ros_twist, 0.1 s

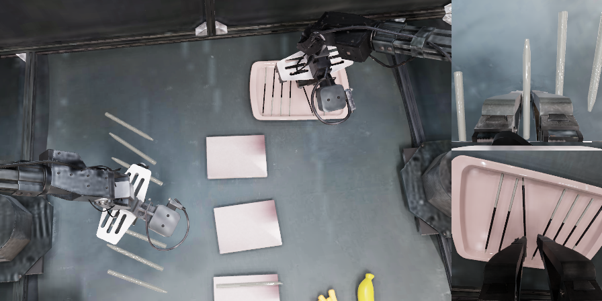R 258 -190 46, 1 2 -100, -15 99 2, 10. L 13 201 15, 0 -1 -100, -88 47 -1, 8. Camera -184 14 937, 32 -2 -95, -10 -100 -1

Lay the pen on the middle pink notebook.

right_twist: {linear: {x: 0.004, y: 0.005, z: 0.001}, angular: {x: 0.02, y: 0.02, z: 0.04}}
right_gripper: {position: 0.010}
left_twist: {linear: {x: 0.000, y: 0.000, z: 0.000}, angular: {x: 0.00, y: 0.00, z: 0.00}}
left_gripper: {position: 0.000}
